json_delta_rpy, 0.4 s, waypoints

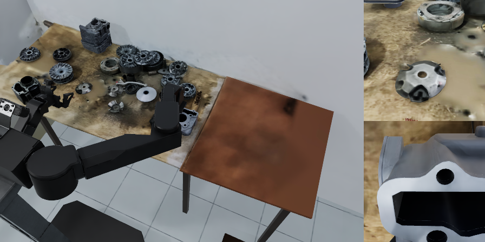R 561 -305 85, -3 -1 -100, 2 -100 1, 28. L 449 239 122, 94 2 -33, 1 -100 -3, 99. Camera -202 -692 1189, 55 25 -80, 42 -91 0

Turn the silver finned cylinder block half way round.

{"right": {"position": {"x": 7.9, "y": -1.6, "z": 16.4}, "rotation": {"roll": 0.0, "pitch": -1.5, "yaw": -0.1}, "grip": 0.00}}
